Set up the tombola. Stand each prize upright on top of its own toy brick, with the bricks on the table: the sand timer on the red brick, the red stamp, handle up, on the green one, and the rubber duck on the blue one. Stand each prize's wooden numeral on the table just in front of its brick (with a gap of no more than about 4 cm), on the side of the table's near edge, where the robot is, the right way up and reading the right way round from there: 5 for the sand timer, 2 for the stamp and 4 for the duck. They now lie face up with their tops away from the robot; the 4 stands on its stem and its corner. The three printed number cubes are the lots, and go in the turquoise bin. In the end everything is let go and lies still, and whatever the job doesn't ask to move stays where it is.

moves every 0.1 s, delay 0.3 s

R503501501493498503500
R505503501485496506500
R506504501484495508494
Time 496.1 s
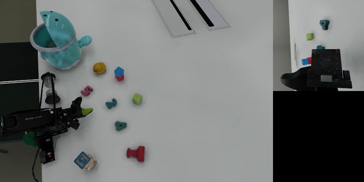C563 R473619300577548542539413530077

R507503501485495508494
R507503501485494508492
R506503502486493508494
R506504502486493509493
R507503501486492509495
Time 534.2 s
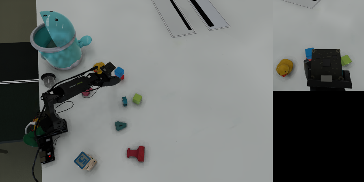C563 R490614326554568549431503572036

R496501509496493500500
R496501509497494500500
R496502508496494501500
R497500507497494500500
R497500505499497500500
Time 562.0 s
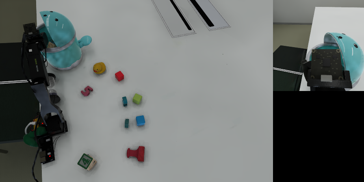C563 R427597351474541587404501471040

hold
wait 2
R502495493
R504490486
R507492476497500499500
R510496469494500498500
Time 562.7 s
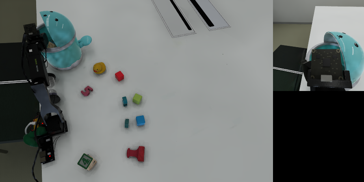C563 R427597350474542587404501471040

R508497474495500499500
R514505478493504498500
R522512477490508498500
R520510482492508498500
R521515492492511498500
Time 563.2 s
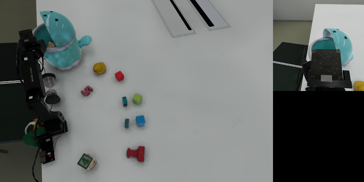C563 R432594337476548585404501472040

R526521498491515499500
R528523501490517499500
R527522503490517500500
R528522505491517500500
R529524506490516501500
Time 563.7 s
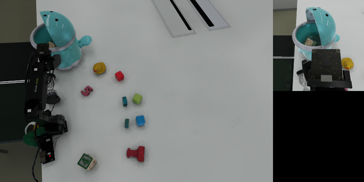C563 R445602333497561579400501495040

R517515503493509501500
R516512503494508501500
R521514506494511501500
R520514506494510501500
R517511504496508501500
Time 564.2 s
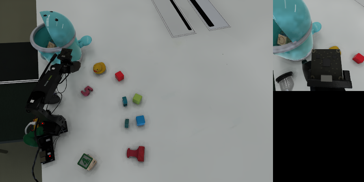C563 R456612335514571569402501519040

R515509503497507501500
R512508503497505501500
R510506503498504501500
R508504502498503501500
R507504501498503501500
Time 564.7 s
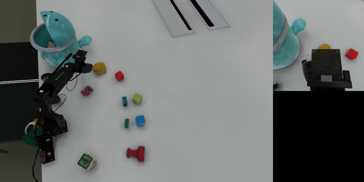C563 R465617337522576561405501532040

R507504501498503501500
R507505501498503501500
R507505501498503501500
R504504500
R502502500
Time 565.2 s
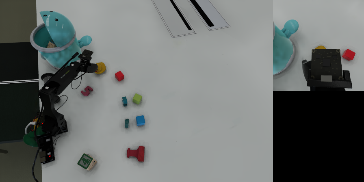C563 R468619339524577559407501537040

hold
hold
hold
hold
hold
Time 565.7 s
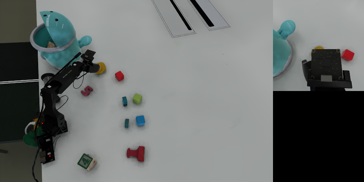C563 R469619339525577558408501539040

hold
hold
R501507504
R503513508
R504514508
R503512508
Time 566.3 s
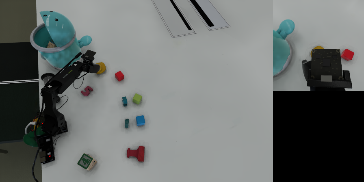C563 R469621339525579556408501539040

R502509506
R502505504
R501501503501500499460
R500500501501500500460
R500500500500500500468
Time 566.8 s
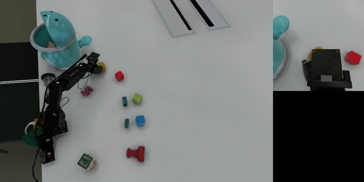C563 R471626343524579556408501539040

R500501500500500500483
R499501500500500500482
R499501500500500500482
R499486499
R498472497
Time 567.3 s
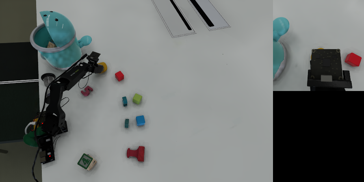C563 R471626343525578557408501539018

R499479499
R501490502504499498490
R500498501
hold
hold
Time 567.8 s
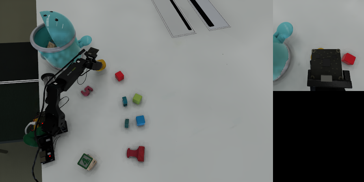C563 R471620342524579556408501539018

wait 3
R508496497500504500490
R516492494501508500490
R525488489502513499490
R529486485501515499490
R521489489501511500490
R520491488501512499490
R525493482500515500490
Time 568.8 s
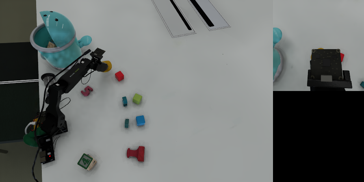C563 R480616337533580551416501554018

R521494485500512500490
R520496483500512499490
R524498477500515500490
R518499482500512501490
R516500482500512500490
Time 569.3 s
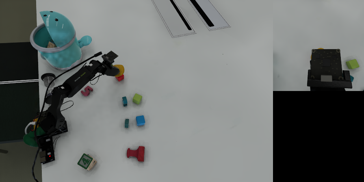C563 R491612330545578544430501571018

R520501475500515500490
R515501479500512500490
R513501479500512501490
R516502472500515501490
R512501477500512500490
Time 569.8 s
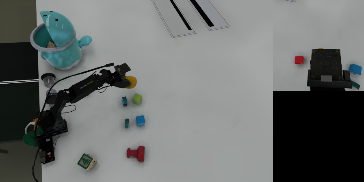C563 R500611318554578532449501586018

R510502477500512500490
R512503470500515500490
R509503476500512500490
R506504479500510500490
R505505478500510501490
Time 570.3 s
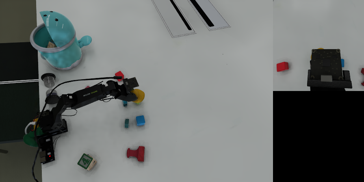C563 R507612304560578517472501596018

R504505479500510501490
R504504484500508500490
R502508489500505500490
R501510494
R500510496500502502490
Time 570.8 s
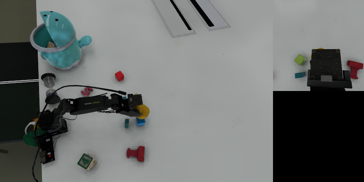C563 R509614294561579507488501599018

R501508496
R501507496
R500508497
R500507499
R500506499
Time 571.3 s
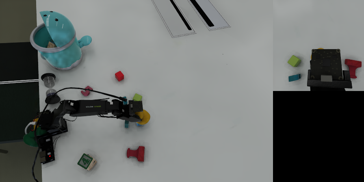C563 R510617292562578505492501600018

R500505499
R500504499500501501520
R500502499500501501520
R500502499500500500517
R500502500500500500509
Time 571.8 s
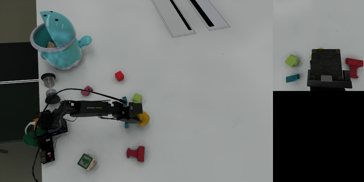C563 R510619292562578504492501600019

R500502499
hold
hold
hold
hold
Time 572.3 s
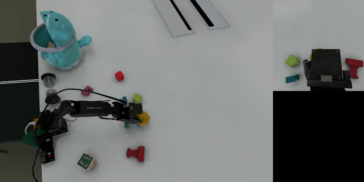C563 R510619292563578504492501600037

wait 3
R500500498500501500500
R500499496500502500500
R496493497
R491486499
R485483488499505499500
R481485477498509498500
R487491483499507499500
R487495482498508498500
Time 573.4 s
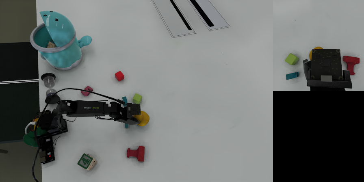C563 R506616289562578501497501600037

R482496474497512498500
R483496476497511499500
R481497479497511499500
R476497477496514498500
R481498482497511498500
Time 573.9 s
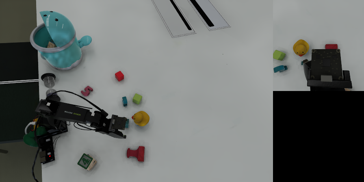C563 R498614277561578487515505599037

R479498485497512499500
R473497483496514499500
R481497488496510499500
R483498492497509498500
R479498492497511499500
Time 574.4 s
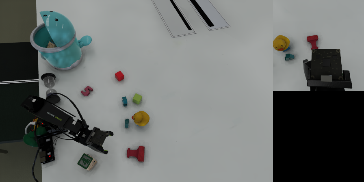C563 R485613267557576467539510592037

R480498494497510500500
R488498496497506499500
R490499498498505500505
R489498499499506500505
R490498499499505500500
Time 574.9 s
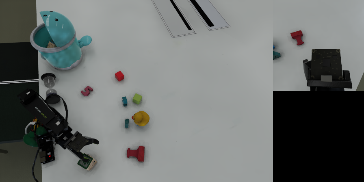C563 R477612263551573455553515583037

R492499499498504500500
R492499500498504500500
R493499500498504500500
R493499499498504500500
R493499499499504501500
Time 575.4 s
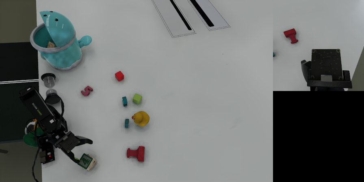C563 R472612262546572449561517578042

R496499500
hold
hold
hold
R503507497
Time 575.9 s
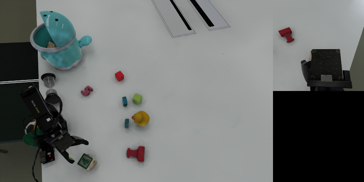C563 R470612262543572446564518575042

R506515492
R506519493
R505517494
R503512495
R502508497
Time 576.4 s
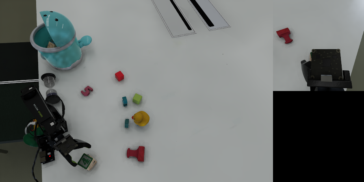C563 R472616259544571445564518574042

R501503499500500500460
R501501500500500500460
R501500499499500500465
R500500499499500500469
R500500500500500500469
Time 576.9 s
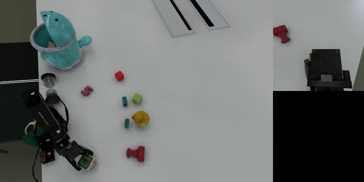C563 R473620258543572445564518574031

R501500500500500500469
R499486501
R498472502
R501477499496500497490
R502490498496500497490
R500498500
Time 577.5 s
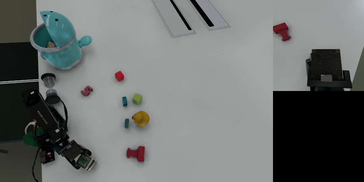C563 R472616259541575448564517575031

R500498500
R501498500
hold
hold
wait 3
R507497505499494499490
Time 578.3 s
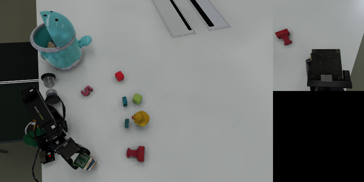C563 R472614259543572446564518575031

R514496511499487498490
R517495516499483498490
R518495519499481498490
R517494520500481497490
R516494521500481497490
R514495523500481498490
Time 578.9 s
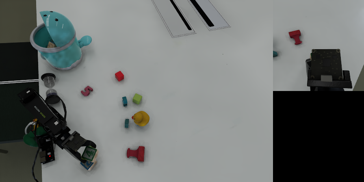C563 R479611265556570456545518587031

R513495525501481498490
R511495526501481498490
R509495526501481498490
R506496527501481498490
R505496528501481498490
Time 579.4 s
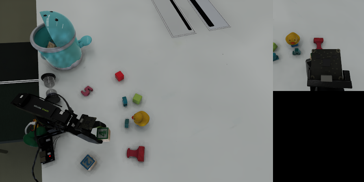C563 R486608277572566479513516598031

R503495528502481499490
R501495528502481499490
R498495529502481498490
R496496529502481499490
R494495528502481499490
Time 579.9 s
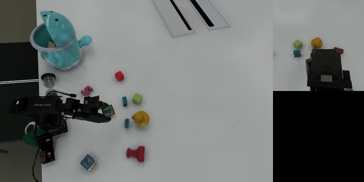C563 R488605292578563508479515597031

R492495528502481500490
R489496528502481500490
R487496527502481499490
R485496526502481499490
R483495526502481500490
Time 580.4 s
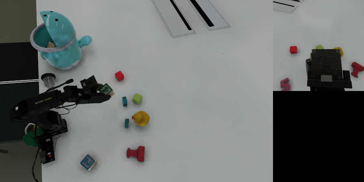C563 R484602307571560537447512584031

R481495524502481501490
R480495522503481500490
R478496521502481500490
R476496520502481501490
R474496517502481501490
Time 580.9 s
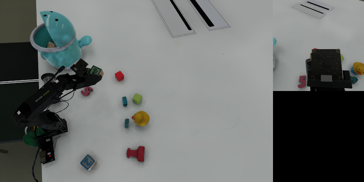C563 R475599320554556562421509560031

R473495516502481501490
R471495514502481501490
R470495512503481501490
R470496509502481501490
R469496507501481501490
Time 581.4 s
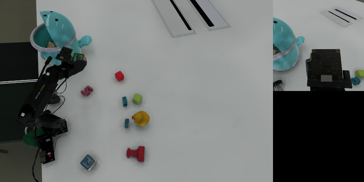C563 R461596329528553580404507529031

R468495505502481502490
R467495504502481502490
R466496506502481502490
R465496508502481502490
R479498505501489501490
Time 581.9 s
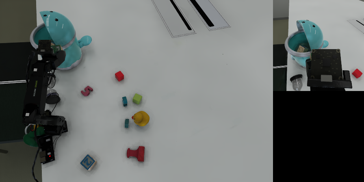C563 R444593332496549587400504493031

R485499514502494502490
R481499525503494502490
R481500526503494501490
R490500514502497501490
R494503512502499501490
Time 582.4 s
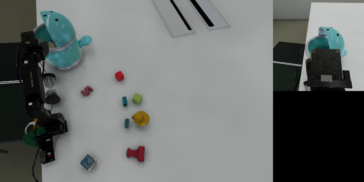C563 R432591339477546586404502474031

R494505516503500501490
R494505517503500501490
R495503513503500501490
R497502508
R497505505
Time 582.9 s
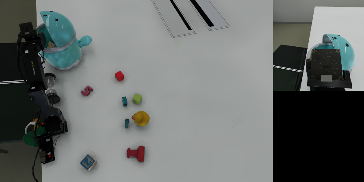C563 R429592348475540588404502472031

R498507504499500500490
R498509503497500500490
R498507502
R498506502
R498506502499500500490
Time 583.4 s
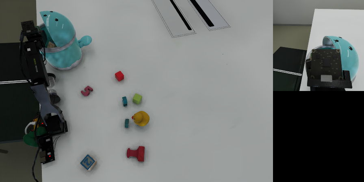C563 R428594350475540588404502472031

R499506501
R499506501
R499504500499500500514
R499501500499500500510
R499500500500500500509
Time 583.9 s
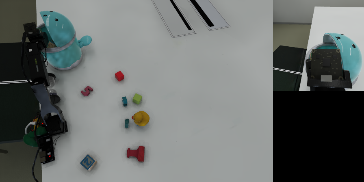C563 R428597351475542587404502472031

R499502500
R499504500
hold
hold
hold
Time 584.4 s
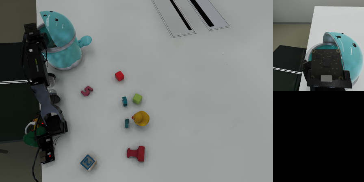C563 R428597351475542587404502472040

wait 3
R502495492
R505490484
R508491475497500499500
R510496469494500498500
R510498471495500498500
R514505476490504498500
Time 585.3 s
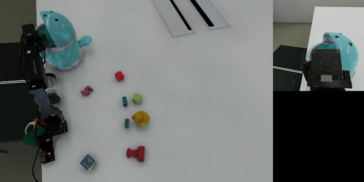C563 R429594345475544586404501472041

R520511479484508497500
R521513487483510497500
R519513493484511498500
R518514496484511499500
R517514498483512499500
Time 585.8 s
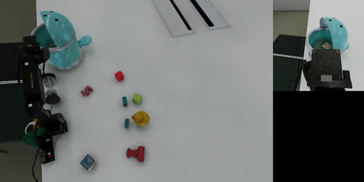C563 R436597333483561577402500479041

R517514499483512500500
R517514499484511500500
R517514497484512500500
R516514496484512501500
R515514496484512501500
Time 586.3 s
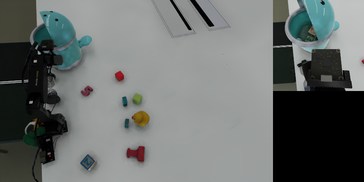C563 R445604331498582557400498499041

R516514495484512502500
R516514494484512502500
R515514494483512503500
R514513494484512503500
R514513494485512504500
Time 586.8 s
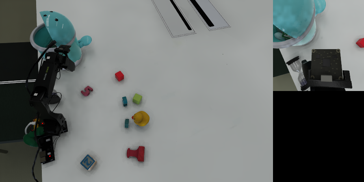C563 R452611328504595530402498520041

R514513493484512504500
R513514492484512505500
R508508495491507503500
R506507495492506503500
R508508494490508504500
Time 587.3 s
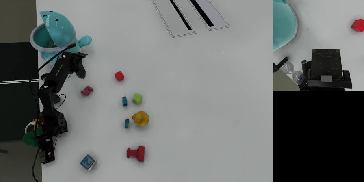C563 R459618325500600500408500540041

R508508494490508504500
R505504497495505502500
R504504497496504502500
R505505496494505503500
R505506496493505503500
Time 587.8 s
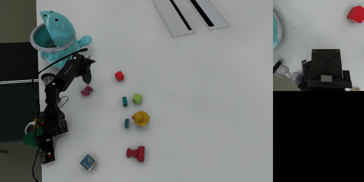C563 R462622323495599487413502548041

R505505496494505503500
R505505496494506503500
R504504497496504502500
R503502498
R502500499
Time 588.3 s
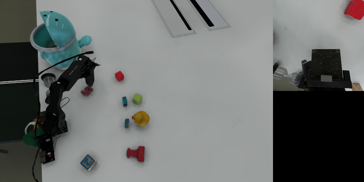C563 R464624321489597478416503555041

hold
hold
hold
hold
hold
